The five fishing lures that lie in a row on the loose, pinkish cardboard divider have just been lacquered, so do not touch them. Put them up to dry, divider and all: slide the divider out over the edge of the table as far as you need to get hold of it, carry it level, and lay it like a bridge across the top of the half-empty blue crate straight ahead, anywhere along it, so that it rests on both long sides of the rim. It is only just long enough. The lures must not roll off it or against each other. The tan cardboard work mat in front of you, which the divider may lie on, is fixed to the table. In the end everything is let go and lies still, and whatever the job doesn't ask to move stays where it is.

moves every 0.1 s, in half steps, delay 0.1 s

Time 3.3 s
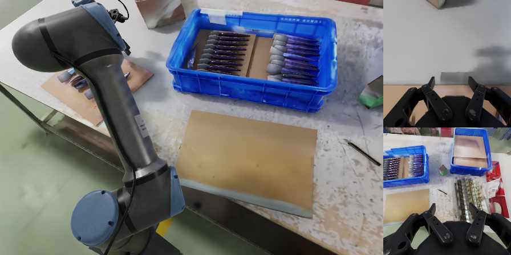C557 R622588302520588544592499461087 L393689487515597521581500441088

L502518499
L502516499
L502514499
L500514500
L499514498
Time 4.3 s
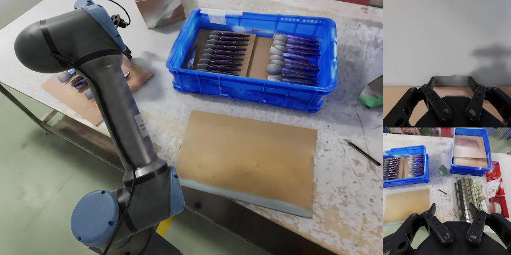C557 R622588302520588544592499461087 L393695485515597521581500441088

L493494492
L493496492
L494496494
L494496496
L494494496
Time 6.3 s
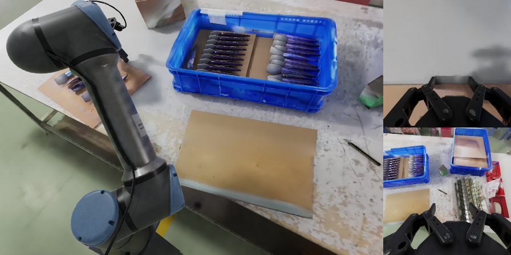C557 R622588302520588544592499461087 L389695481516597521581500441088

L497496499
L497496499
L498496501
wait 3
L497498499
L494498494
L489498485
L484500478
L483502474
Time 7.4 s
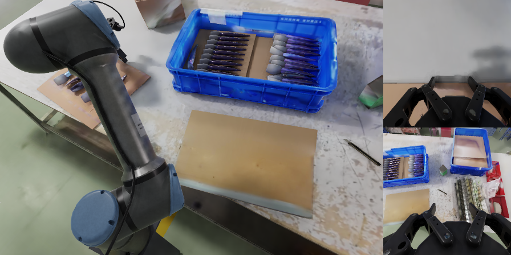C557 R622588302520588544592499461087 L388694479515597521581500441088

L482502472
L482502472
L480502473
L481502475
L483502474
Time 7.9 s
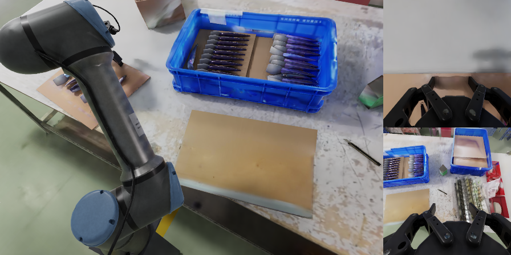C557 R622588302520588544592499461087 L384694473515597521581500441088

L483502474
L482502472
L481502475
L483502474
L487502481
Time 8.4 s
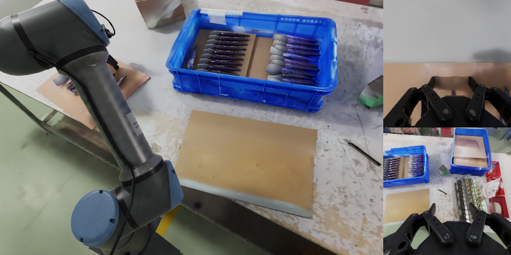C557 R622588302520588544592499461087 L380694468515597521581500441088

L491502486
L497500497
L500498500
L503486503
L505476503
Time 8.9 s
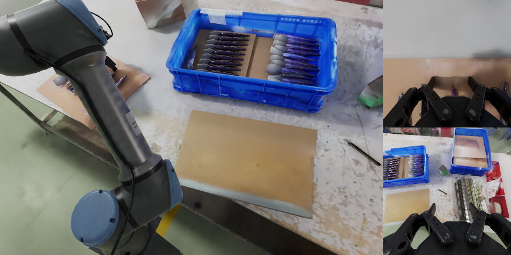C557 R622588302520588544592499461087 L378694466515597521581500441088

L504466505500500500482
L504468505500500500482
L503468503500500500465
L503468501500500500480
L503468501500500500466
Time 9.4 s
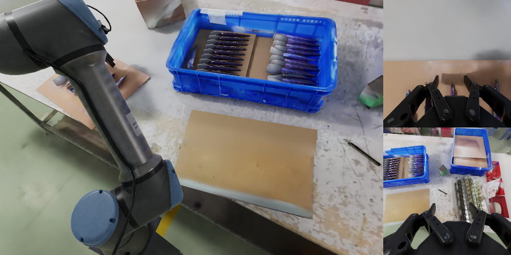C557 R622588302520588544592499461087 L379687466516597521581500441062

L501468502500500500480
L501480502500500500483
L500490500
hold
hold
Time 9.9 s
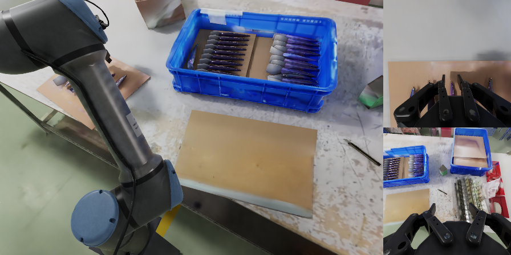C557 R622588302520588544592499461087 L379682466516597521581500441035

hold
L508502510500498500540
L513502521500498500540
L518504530500498500540
L520508527500500500540
L520508527500500500529
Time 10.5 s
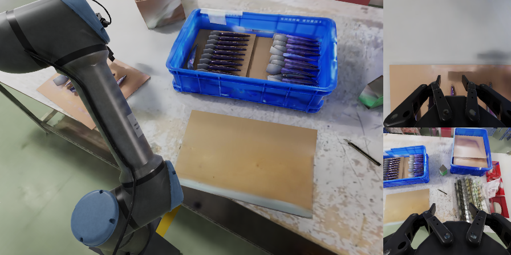C557 R622588302520588544592499461087 L381682470515596521581500442065

L520508527498500501517
L515508525498500501505
L516510522
L516512524
L520514527
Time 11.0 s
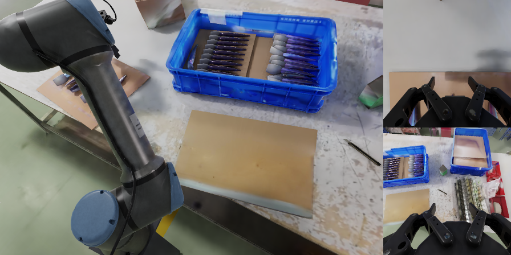C557 R622588302520588544592499461087 L384682476515597521581500442088

L518514523
L517518520
L515522518
L512528517
L509532514
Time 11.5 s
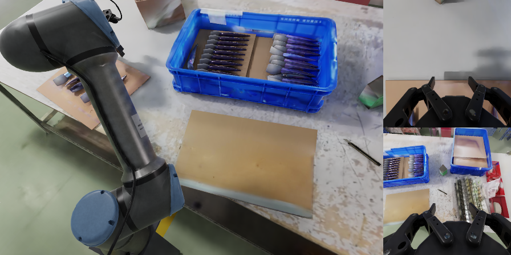C557 R622588302520588544592499461087 L388685481515597521581500442088

L506534506
L503534503
L503530501
L502530499
L502524499
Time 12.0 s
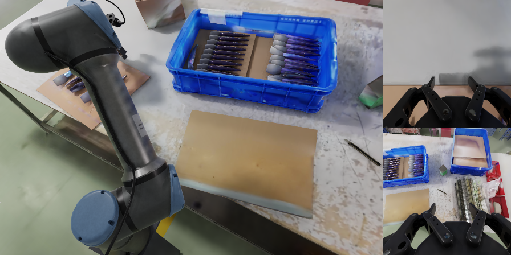C557 R622588302520588544592499461087 L389691482515597521581500442088

L501522497
L501516496
L497514492
L495510491
L495506491
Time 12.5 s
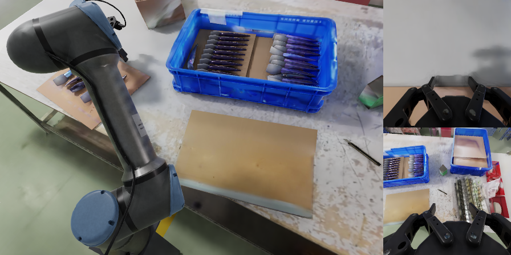C557 R622588302520588544592499461087 L389694481515597521581500442088

L495502491
L495500491
L493500492
L495500491
L492500490
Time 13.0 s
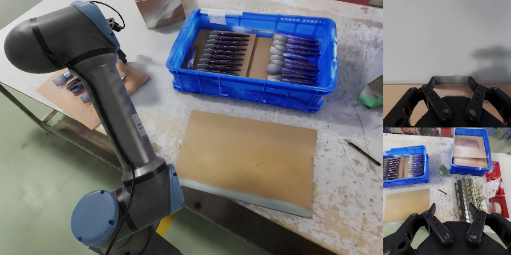C557 R622588302520588544592499461087 L387695479515597521581500442088

L492500488
L489502487
L488502483
L487504481
L487504479
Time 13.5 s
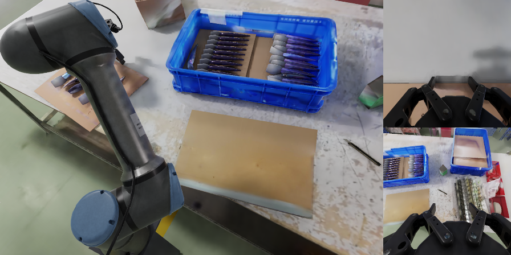C557 R622588302520588544592499461087 L385694477515597521581500442088

L500500500
L500500500
L511498520
L508504512
L506506506
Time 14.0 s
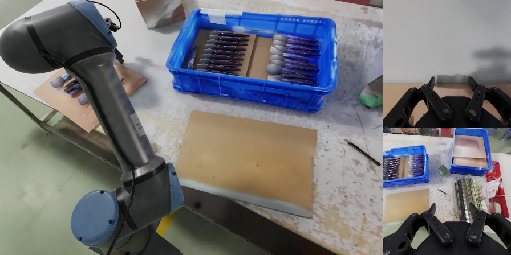C557 R622588302520588544592499461087 L385693478515597521581500442088

L502506499
L502504499
L502506499
L502506499
L502506499
L501508497495500504500
L501510496483498512500
L501508496477498514500
L502504499484500509500
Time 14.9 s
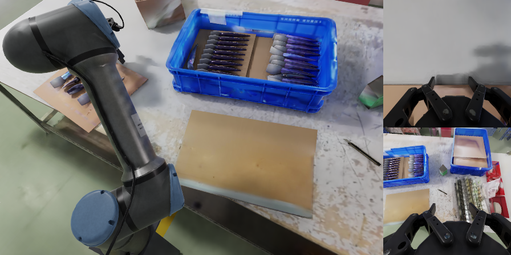C557 R622588302520588544592499461087 L386693477510598516582500442088

L502504499
L502504499
L500504500
L500504500
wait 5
L499502498
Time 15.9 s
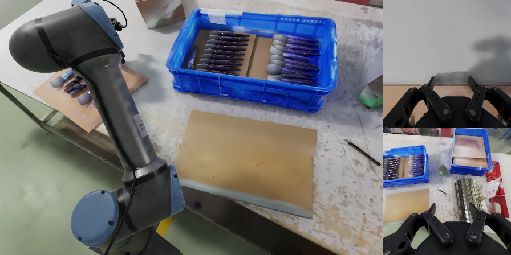C557 R622588302520588544592499461087 L386694477508599511581500442088

L499504496
L498504494
L496504495
L494500494
L494498494
L495498491
L493496492
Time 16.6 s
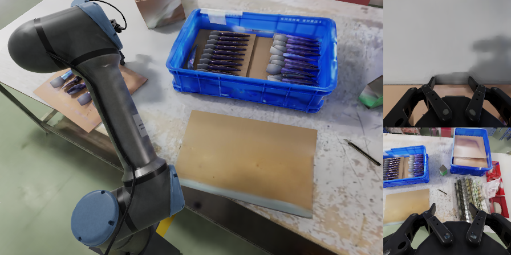C557 R622588302520588544592499461087 L385695476508599511581500442088

L492494490
L491494491
L493494492
L491496492
L493496492
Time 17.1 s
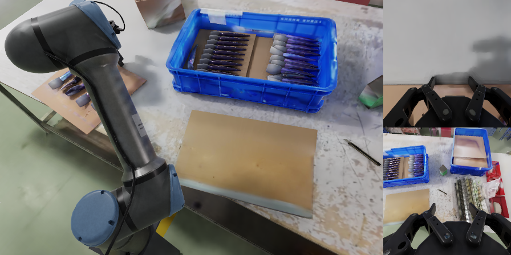C557 R622588302520588544592499461087 L384695474508599511581500442088

L492496490
L492494490
L492494490
L491494492
L493496492
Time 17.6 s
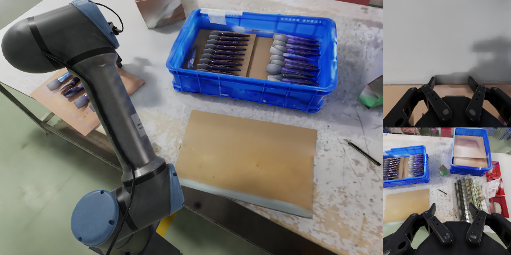C557 R622588302520588544592499461087 L382695472508599511581500442088

L491496491
L492496490
L491494491
L493494492
L492494490
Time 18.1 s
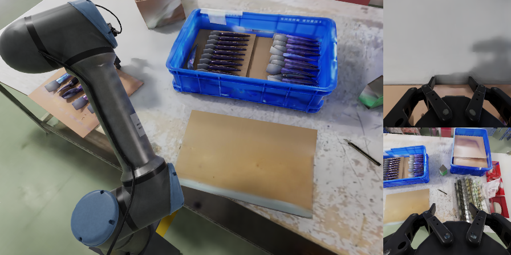C557 R622588302520588544592499461087 L381695470508599511581499442088

L493496492
L492496490
L491496492
L492494490
L491494492
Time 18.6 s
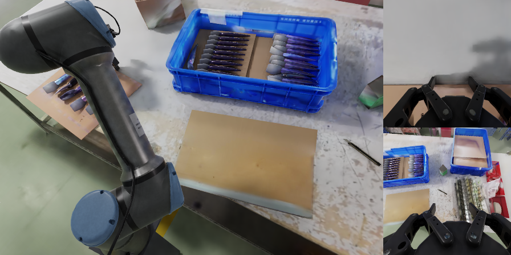C557 R622588302520588544592499461087 L379696468508599511581499442088

L492494490
L491496491
L493496492
L494496494
L497492499
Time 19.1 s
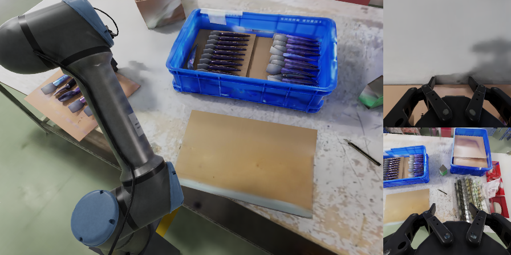C557 R622588302520588544592499461087 L378695466508599511581500442088

L501490502
L502478506
L504470505
L501462504502498499482
L501462504502498499482
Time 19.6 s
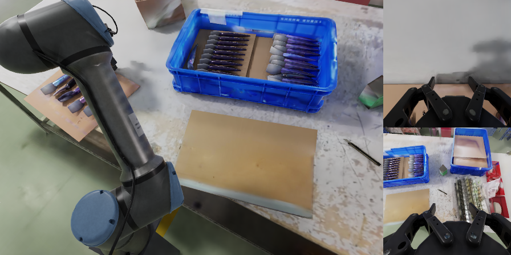C557 R622588302520588544592499461087 L378693466508599511581499442088

L501460504502500499465
L499460503501500502480
L500462500501500502466
L498462501501500502480
L501474502500500500483
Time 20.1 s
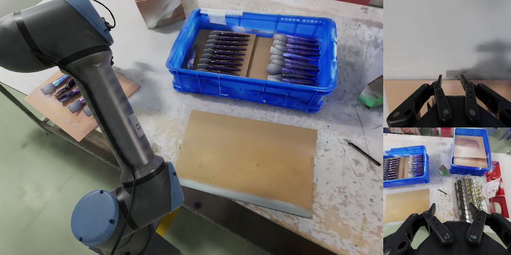C557 R622588302520588544592499461087 L378685466508599511582500442045

L499484503
L501494502
hold
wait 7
L488486489501498496500
L456452464502494487500
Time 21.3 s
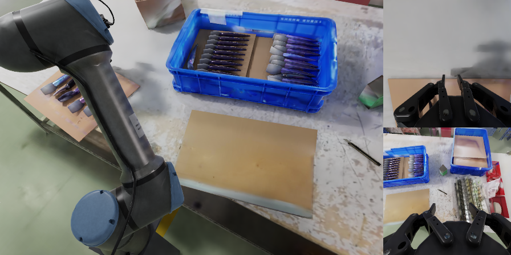C557 R622588302520588544592499461087 L378683467508599511582500442035

L416404427505486471500
L387358394508480461500
L379328372514474453500
L387314363518472454500
L406322369522470459500
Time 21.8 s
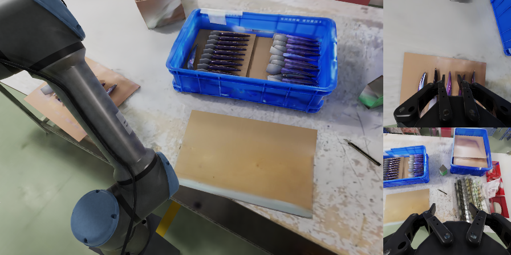C557 R622588302520588544592499461087 L358656447531593520586481453035

L430350393521474468500
L458402430516482480500
L479456469508492491500
L495490491
hold
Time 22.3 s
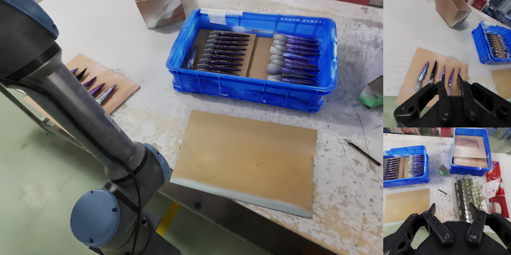C557 R622588302520588544592499461087 L346631429544582536588469463035

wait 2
L496522487499498490500
L489570453495488466500
L478630410493474435500
L475666374494456405500
L469666356500440386500
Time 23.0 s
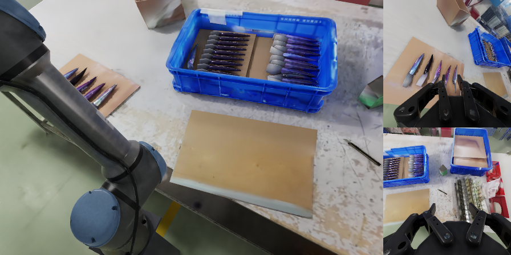C557 R622588302520588544592499461087 L344645418560570539580446474035

L463646356506424380500
L451622367509416387500
L446598383507416401500
L450576407505430420500
L465550440502452449500
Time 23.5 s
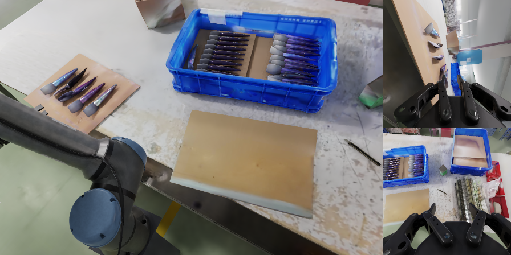C557 R622588302520588544592499461087 L334674388559509580516401500035

L483524474501478478500
L496508493501494496500
hold
hold
hold
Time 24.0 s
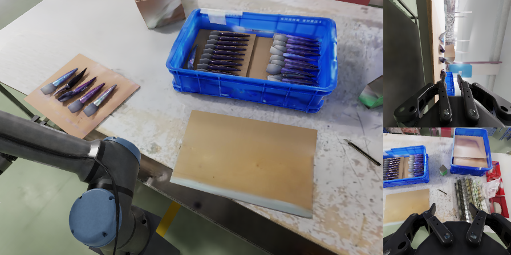C557 R622588302520588544592499461087 L331678382547500588500400500035

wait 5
L500506500
L500512500
L500522500
L500526500
L501530502
L499530503
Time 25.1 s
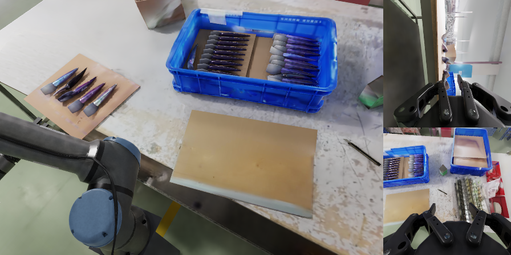C557 R622588302520588544592499461087 L331682382547500588500400500035

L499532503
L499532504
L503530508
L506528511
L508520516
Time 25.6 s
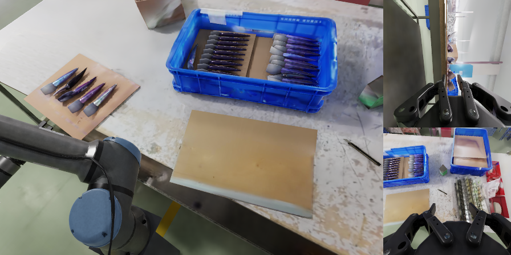C557 R622588302520588544592499461087 L331689383547500588500400500035

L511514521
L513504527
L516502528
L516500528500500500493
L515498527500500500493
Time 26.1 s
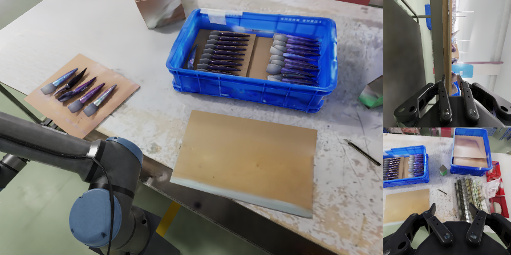C557 R622588302520588544592499461087 L334692389547500588500400500035

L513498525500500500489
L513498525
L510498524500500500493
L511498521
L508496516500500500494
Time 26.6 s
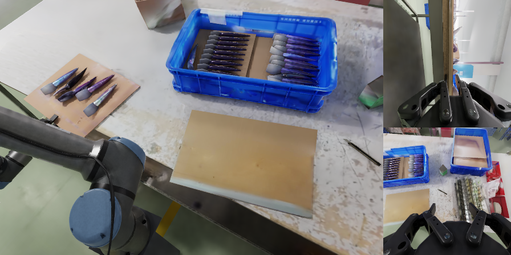C557 R622588302520588544592499461087 L337692394547500588500400500023

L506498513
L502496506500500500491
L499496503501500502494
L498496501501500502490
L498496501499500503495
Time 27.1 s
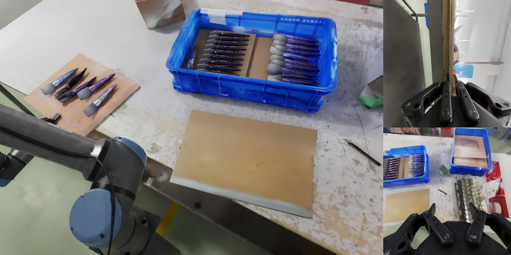C557 R622588302520588544592499461087 L338692396547499588499400500013

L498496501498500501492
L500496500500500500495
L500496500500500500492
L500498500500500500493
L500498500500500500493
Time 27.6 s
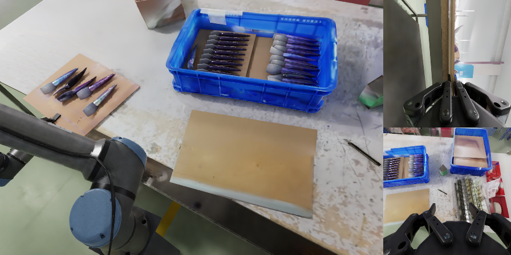C557 R622588302520588544592499461087 L338691396547500588500400500007

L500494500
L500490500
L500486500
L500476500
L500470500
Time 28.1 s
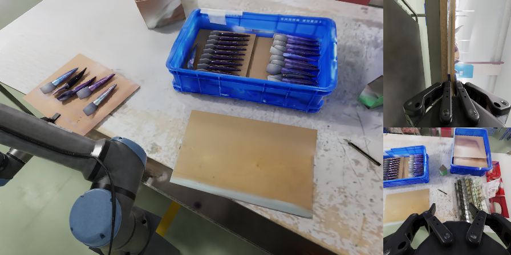C557 R622588302520588544592499461087 L338690396547500588500400500007

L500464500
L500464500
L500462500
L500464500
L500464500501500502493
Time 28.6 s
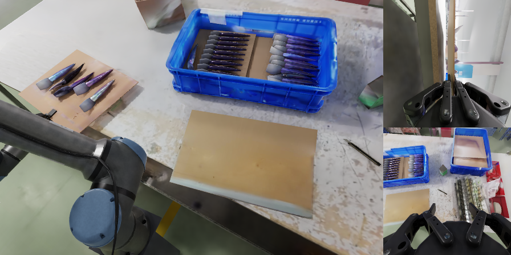C557 R622588302520588544592499461087 L338683396547500588500400500007

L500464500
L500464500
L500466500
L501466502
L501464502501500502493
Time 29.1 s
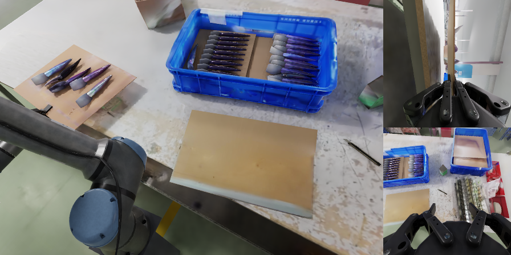C557 R622588302520588544592499461087 L338676396547500588500400500007

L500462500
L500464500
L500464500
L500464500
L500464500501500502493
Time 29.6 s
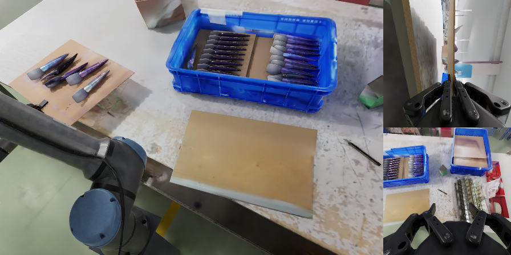C557 R622588302520588544592499461087 L338668396547500588501400499007

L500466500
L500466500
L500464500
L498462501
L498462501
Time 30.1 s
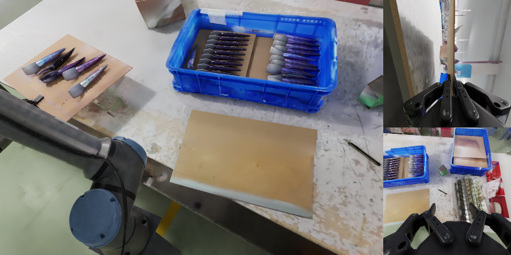C557 R622588302520588544592499461087 L338661396547500588501400499007

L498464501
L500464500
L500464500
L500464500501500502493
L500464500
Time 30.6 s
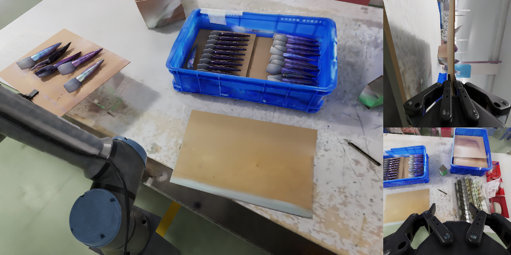C557 R622588302520588544592499461087 L338653396547500588501400499007

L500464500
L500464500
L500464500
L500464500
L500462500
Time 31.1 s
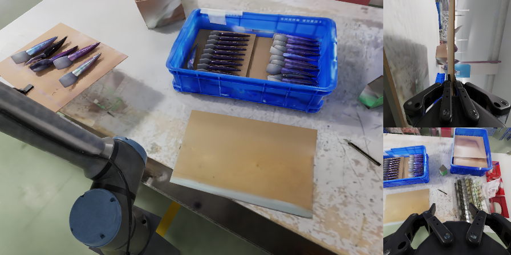C557 R622588302520588544592499461087 L338646396547500588502400499007

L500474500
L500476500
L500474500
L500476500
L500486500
